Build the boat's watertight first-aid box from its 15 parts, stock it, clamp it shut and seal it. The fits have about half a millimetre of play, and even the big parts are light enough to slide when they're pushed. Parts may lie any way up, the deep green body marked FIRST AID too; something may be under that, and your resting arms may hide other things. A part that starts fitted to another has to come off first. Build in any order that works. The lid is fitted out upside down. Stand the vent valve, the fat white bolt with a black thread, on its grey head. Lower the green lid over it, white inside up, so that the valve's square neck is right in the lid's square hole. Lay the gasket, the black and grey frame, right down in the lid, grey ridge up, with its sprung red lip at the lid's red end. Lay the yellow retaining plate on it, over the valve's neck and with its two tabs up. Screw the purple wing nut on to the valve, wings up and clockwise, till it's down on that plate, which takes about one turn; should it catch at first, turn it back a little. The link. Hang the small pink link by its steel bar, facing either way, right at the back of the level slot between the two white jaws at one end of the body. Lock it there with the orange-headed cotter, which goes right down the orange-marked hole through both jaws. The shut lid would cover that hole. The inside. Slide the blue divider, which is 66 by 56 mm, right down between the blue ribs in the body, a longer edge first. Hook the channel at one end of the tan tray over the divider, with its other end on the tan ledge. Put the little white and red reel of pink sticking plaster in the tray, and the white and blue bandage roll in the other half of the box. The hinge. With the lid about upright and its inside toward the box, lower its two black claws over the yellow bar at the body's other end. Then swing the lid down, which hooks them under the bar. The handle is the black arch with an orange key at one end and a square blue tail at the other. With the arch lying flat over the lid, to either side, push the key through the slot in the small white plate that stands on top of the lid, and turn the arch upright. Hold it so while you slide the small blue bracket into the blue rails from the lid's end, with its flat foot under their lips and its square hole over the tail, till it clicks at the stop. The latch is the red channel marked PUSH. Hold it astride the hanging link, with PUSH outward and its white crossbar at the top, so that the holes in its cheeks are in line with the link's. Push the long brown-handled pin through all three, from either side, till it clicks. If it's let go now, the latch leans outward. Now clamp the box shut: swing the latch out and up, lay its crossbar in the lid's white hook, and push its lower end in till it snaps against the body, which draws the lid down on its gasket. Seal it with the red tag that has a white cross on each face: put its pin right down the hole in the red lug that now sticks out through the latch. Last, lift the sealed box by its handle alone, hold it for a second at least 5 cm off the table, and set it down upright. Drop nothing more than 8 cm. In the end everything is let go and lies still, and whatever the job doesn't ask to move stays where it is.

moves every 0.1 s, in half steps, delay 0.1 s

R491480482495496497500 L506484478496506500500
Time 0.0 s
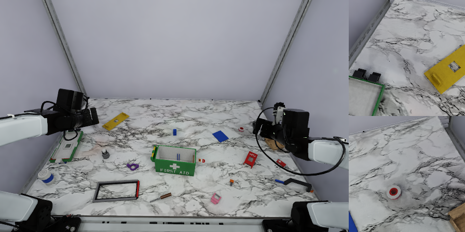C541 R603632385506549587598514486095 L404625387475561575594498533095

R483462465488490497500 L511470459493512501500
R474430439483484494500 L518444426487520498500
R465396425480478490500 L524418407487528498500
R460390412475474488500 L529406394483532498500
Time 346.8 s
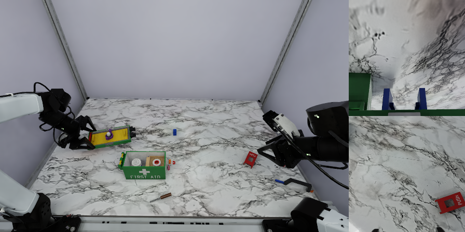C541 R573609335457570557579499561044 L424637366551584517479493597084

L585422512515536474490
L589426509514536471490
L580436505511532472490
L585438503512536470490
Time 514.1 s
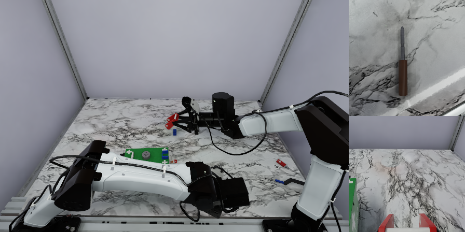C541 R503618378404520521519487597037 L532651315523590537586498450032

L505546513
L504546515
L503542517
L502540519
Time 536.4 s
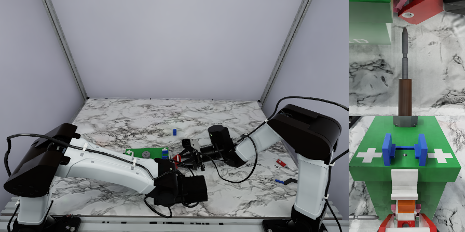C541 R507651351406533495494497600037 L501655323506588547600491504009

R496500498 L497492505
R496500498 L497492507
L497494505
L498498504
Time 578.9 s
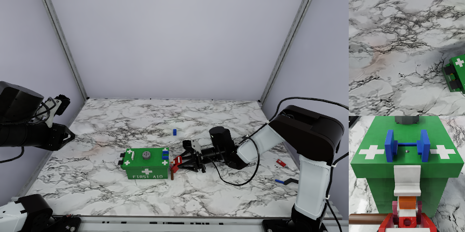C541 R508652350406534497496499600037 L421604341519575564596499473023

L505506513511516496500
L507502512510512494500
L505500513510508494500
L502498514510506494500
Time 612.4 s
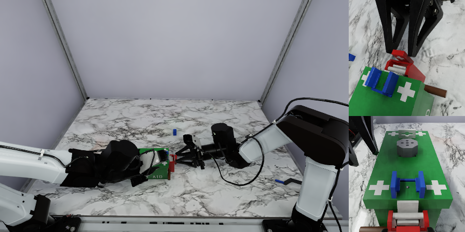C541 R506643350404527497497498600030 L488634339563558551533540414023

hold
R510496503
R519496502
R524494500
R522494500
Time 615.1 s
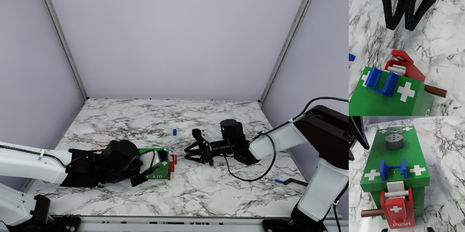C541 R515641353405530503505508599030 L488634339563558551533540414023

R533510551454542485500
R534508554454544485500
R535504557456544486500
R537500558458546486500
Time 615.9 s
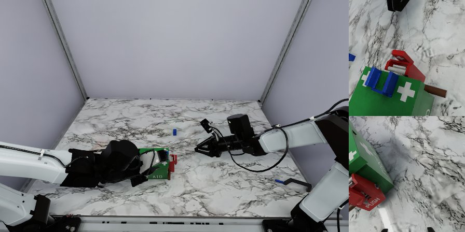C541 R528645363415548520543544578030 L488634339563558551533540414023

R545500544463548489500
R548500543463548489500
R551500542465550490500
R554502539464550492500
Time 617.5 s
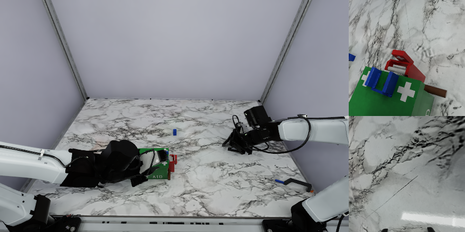C541 R563652369455582534580555474030 L488634339563558551533540414023

R571494501475556488500
R571494496475556488500
R571492494475558488500
R573492491476558486500
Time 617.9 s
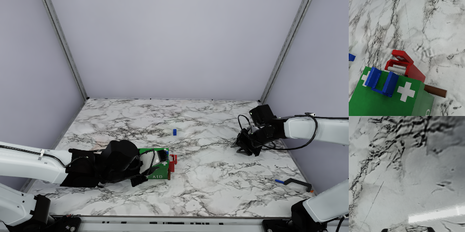C541 R572653367465588533573548451030 L488634339563558551533540414023

R573492486476558486500
R573492482476558484500
R575490478476558484500
R574488476477558482500
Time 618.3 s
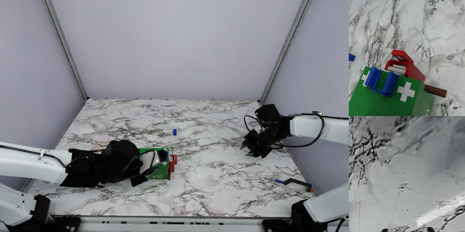C541 R582653363478593528558536427030 L488634339563558551533540414023

R573488473477558482500
R573486468478558481500
R575486465479560479500
R574484460479560479500
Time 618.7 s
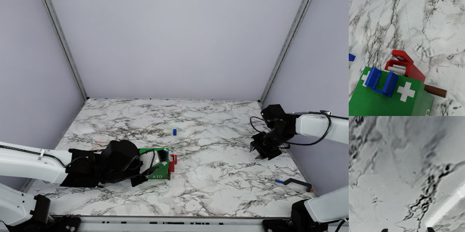C541 R590653359487597523542526413030 L488634339563558551533540414023

R574484456478560476500
R573482453478558476500
R573482449479558474500
R572482446479558474500
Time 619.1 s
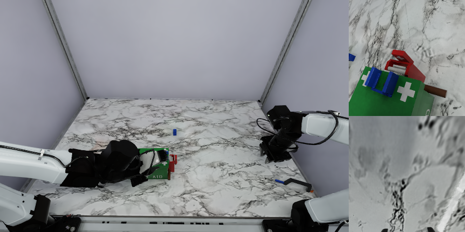C541 R599652351500599514516514402030 L488634339563558551533540414023

R572480443480558473500
R568480442480556473500
R555482455483542476500
R549482459484538477500
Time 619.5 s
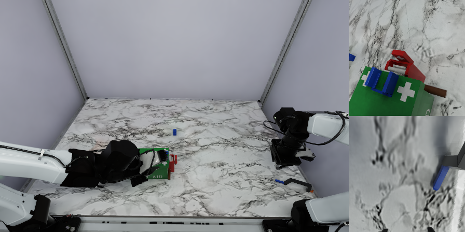C541 R606650345508599506495506400030 L488634339563558551533540414023

R544484463486532478500
R541482464486530478500
R540482468488528479500
R533484474489522481500
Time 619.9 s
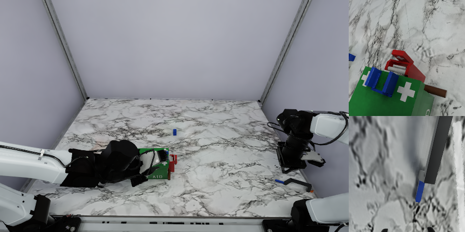C541 R610650340514599500481502402030 L488634339563558551533540414023

R531486477491518482500
R531486477491516482500
R531486477491516482500
R531486473489516481500
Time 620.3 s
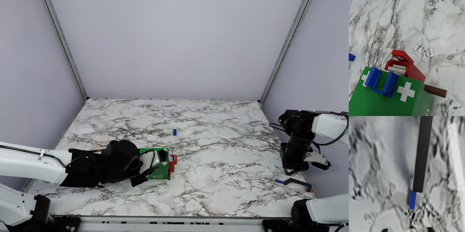C541 R612649338516599497473501404030 L488634339563558551533540414023

R529488472488516483500
R525488476490512484500
R523490480491510487500
R519492483491506487500
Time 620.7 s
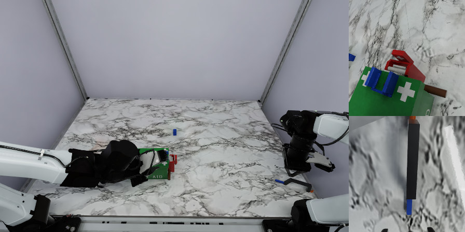C541 R614649336518598495468501405030 L488634339563558551533540414023

R519492484491504487500
R518492486491504487500
R518492486490504489500
R514494489492502489500
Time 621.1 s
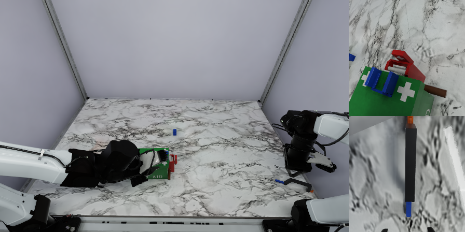C541 R614648336520598494467501406030 L488634339563558551533540414023

R510494494495502493500
R507496499
R503496504
R500498504
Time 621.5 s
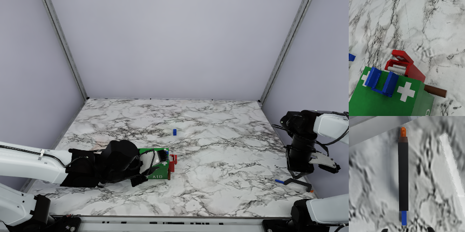C541 R616648334524597490465499406030 L488634339563558551533540414023

R500500504
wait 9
R502518505
R507534508504498500500
R505534507
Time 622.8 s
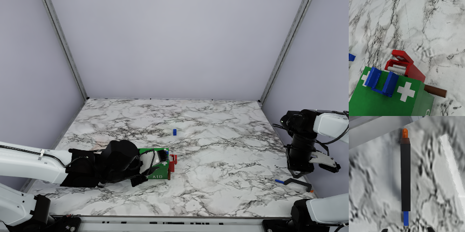C541 R617648335524597491465500406030 L488634339563558551533540414023

R505540498
R505540494
R506536492
R506534492
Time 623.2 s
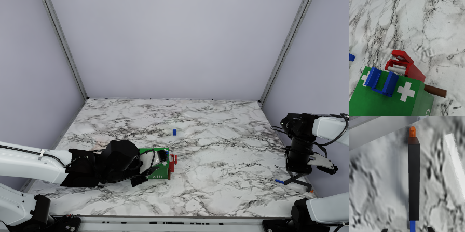C541 R618652335524597493465502406030 L488634339563558551533540414023

R505532494
R504532491
R503532488496496500500
R502530486496496500500
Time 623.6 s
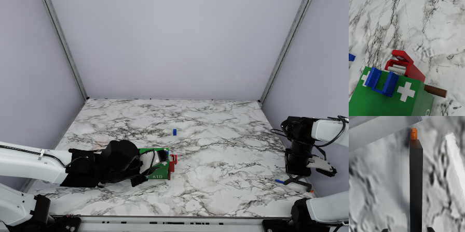C541 R619655335524597493465502406030 L488634339563558551533540414023

R502530486494498499500
R503530484
R502524486
R502518487
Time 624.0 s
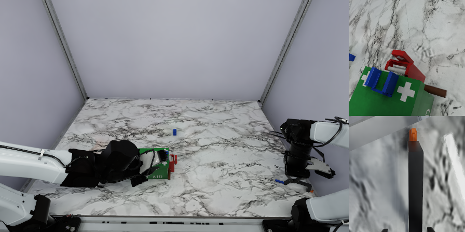C541 R619658335524597492465501406030 L488634339563558551533540414023

R502512487
R502512487
R500512487
R500512487
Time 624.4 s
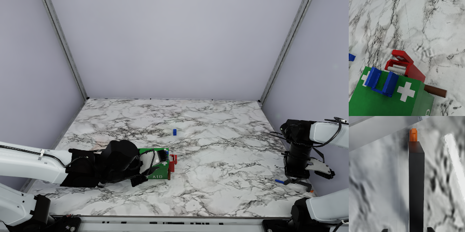C541 R619658335524597492465501406030 L488634339563558551533540414023

R502510487
R501504494
hold
hold
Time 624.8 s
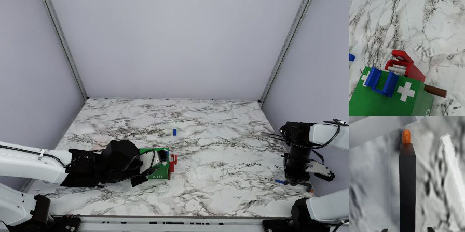C541 R619660333524597490466499406030 L488634339563558551533540414023

hold
hold
hold
R500500500500500500470
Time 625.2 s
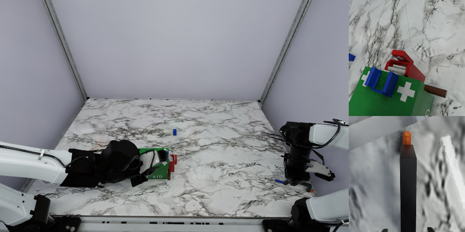C541 R619660333524597490466499406030 L488634339563558551533540414023

R500500500500500500470
R500500500500500500485
R500500500500500500492
R500500500499500502492
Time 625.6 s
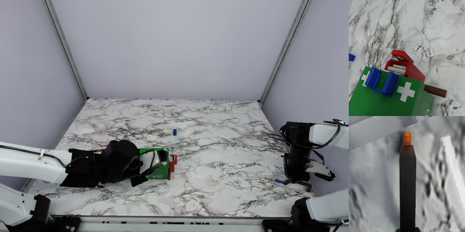C541 R619660333524597490466499406009 L488634339563558551533540414023

R500500500500500500492
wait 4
R498478499 L489476508496494498500
R497458501500498500492 L479454516495490497500
R483448503502490505492 L466428524491486496500
R468440507506482510492 L460406532490482493500
R457446506507476512492 L456410532487482494500
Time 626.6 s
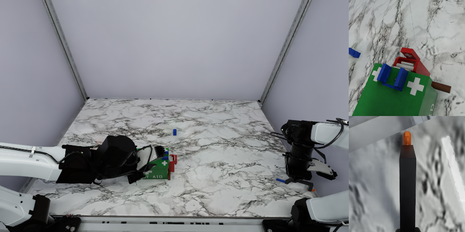C541 R619656333524597492467500406009 L486629341562559552536538415023

R445454503505470518492 L445428527483482498500
R440458505506470520492 L436444523479480501500
R439460506505470522492 L431448520479480501500
R437460507507468523492 L425448513479478499500
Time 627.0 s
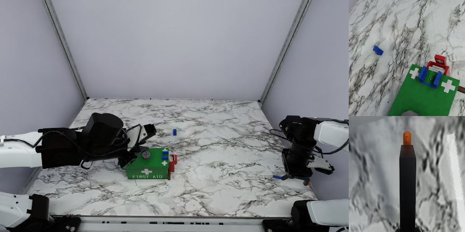C541 R613651334520598498480502402009 L478616346559559555545533417023

R434460508507468523492 L420450510478476496500
R434462508507468523492 L419454508478476496500
R434462508508468524492 L413460501478474496500
R434462508508468524492 L412464493476474495500
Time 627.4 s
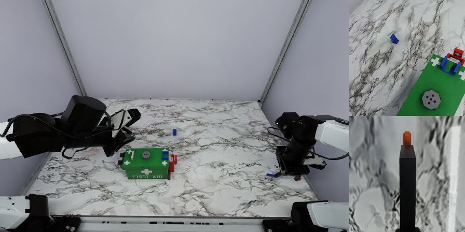C541 R605647335512599504495504400009 L467607349554562558556525421023

R434462508509468522492 L412470489476476495500
R431462509509466522492 L409476481475474492500
R431462509511466523492 L408484474475474492500
R433464510510468525492 L412492467475474492500
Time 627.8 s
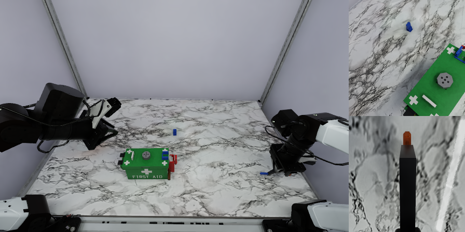C541 R597644335504600509511508401009 L453602349548565559566517427023

R432462512510466525492 L414506461475474492500
R430462513512466526492 L418518458476474491500
R430462513510466525492 L425528457477476493500
R422460514514462527492 L436544458477478493500
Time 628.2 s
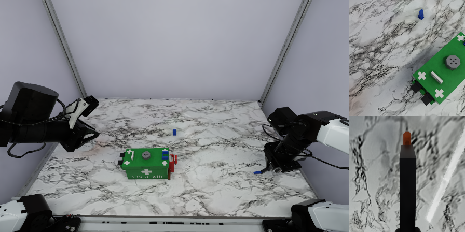C541 R589641335495599511525512404009 L440601344544567560576508436023

R414456517517458530492 L446562456475482497500
R405454519518454533492 L476550471481496502511
R401450521518452535492 L502532487487510509511
R398448524520450536492 L530510503495526515507
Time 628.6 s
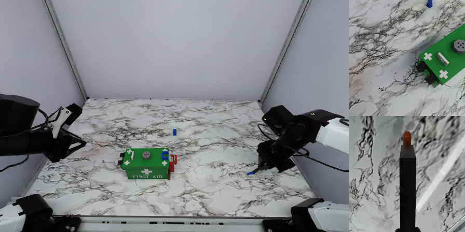C541 R581639335484598512542518411009 L432605338542569560581502441030

R395450525520450536492 L544500510501538521500
R394452522520448536492 L551486513508546521500
R394452522519448538492 L557470514514550518500
R393448524521448539492 L559466515517552515500
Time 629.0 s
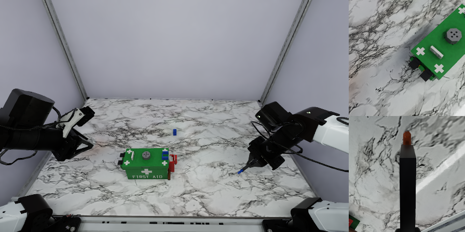C541 R569636336470595512558528423009 L437607340542575551571508430033

R391446523520448541492 L563466517520554514500
R388444522520446541492 L566470516520554514500
R388444522520446541492 L567470517520554514500
R387442519522446542492 L569472518521554512500
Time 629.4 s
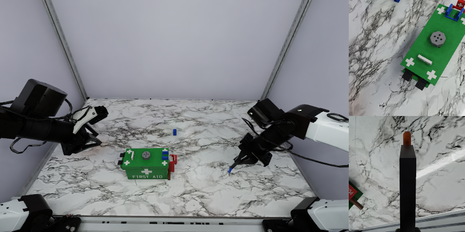C541 R558633337457590508570538439009 L445605342547576545551518416033

R388442517522446542492 L569474518521554512500
R388440517521446543492 L570474516522554510500
R388438517521444543492 L573476515522556510500
R387438514521444543492 L575480516521556508500
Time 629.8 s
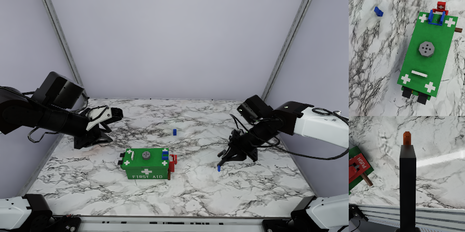C541 R546630339446584501576549458009 L454604345550578538528527408033

R387438513523442544492 L574482513521556508500
R387438508522442546492 L574484511522556506500
R389440509520442545492 L575484510522556506500
R390440507520442547492 L578488509522556504500
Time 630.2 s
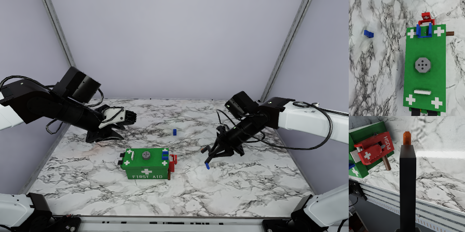C541 R534628340437578492577560480009 L464603347553579530502535406033

R389442505520442547492 L578490509522556504500
R391442501520442547492 L579494507521556503500
R392444499520442547492 L580494505521558501500
R396444499520442547492 L579496502521558501500
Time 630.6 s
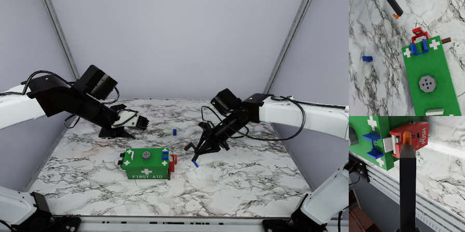C541 R522626342432571480572570501009 L474604348556579523477542412033

R403448498518446546492 L573498500520554501500
R425452495514456540492 L558496499516542499500
R438454490510464536492 L552496498515538496500
R451454487508470530492 L546496497513534495500
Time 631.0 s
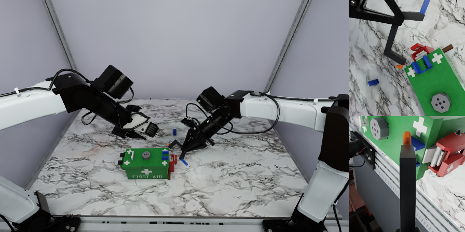C541 R511625343429564470561577519009 L483606349558580516457547423033

R454454489504474529492 L546494497511532496500
R458458486503476526492 L544494497509528495500
R465462485500480522492 L537494498506522496500
R472464484499484520492 L531496495504520495500
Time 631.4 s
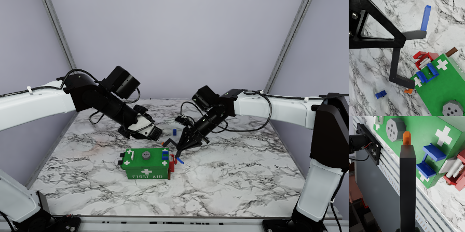C541 R507625344428561467555579527009 L489607349560579513447551432033

R476462486498486519492 L531496495504518495500
R477462487498488517492 L533496496504518495500
R477462487497490516492 L533496496504520495500
R477464487497490516492 L529494496502516496500
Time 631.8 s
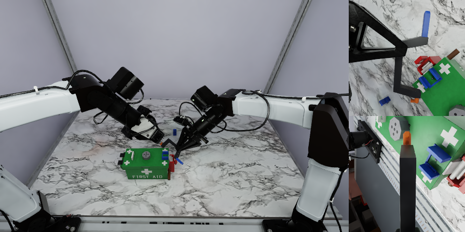C541 R506624344428561466554579529009 L491608349560579511443552437033

R481468489497490516492 L521494497502512496500
R487478489497492512492 L517492497500508496500
R494488495497496507492 L513492495498508495500
R497494496 L513494495498506495500
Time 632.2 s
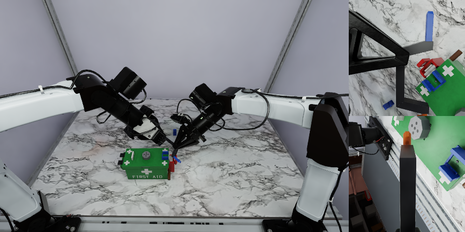C541 R504620342426556462548583530009 L492608349560579510441553440033

L513494495497506496500
L512494497
L510496498
L504500497
